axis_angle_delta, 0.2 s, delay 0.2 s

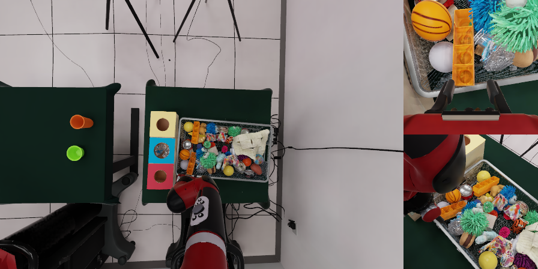R 444 73 109, 14 -15 -98, -23 -97 11, 43. Camera 656 29 1036, 0 -2 -100, -2 -100 2

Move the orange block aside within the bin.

position: 0.6 0.8 -2.1; rotation: -0.40 0.87 0.29 2.0; gripper: 4.4
